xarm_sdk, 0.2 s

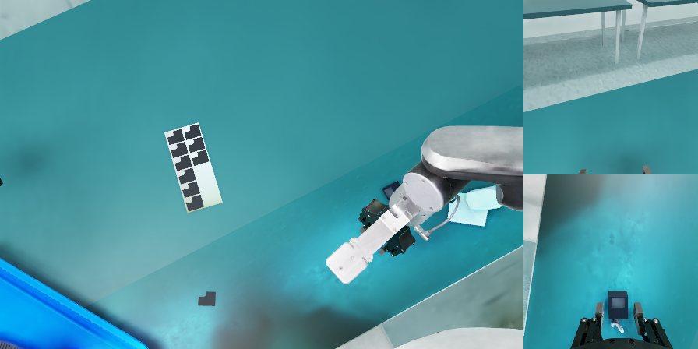R 249 -194 38, -5 19 -98, 96 27 0, 37. L 569 326 156, 79 -24 -57, -27 -96 2, 69. Camera 178 42 976, 25 -12 -96, -43 -90 0
right.set_servo_cartesian([248.6, -194.5, 37.5, 180.0, -11.4, 105.4])
right.set_gripper_position(452)
left.set_servo_cartesian([568.6, 325.7, 155.6, 177.8, -55.0, -14.0])
left.set_gripper_position(850)

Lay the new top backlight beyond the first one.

right.set_servo_cartesian([248.6, -195.5, 30.1, 179.9, -11.4, 107.3])
right.set_gripper_position(466)
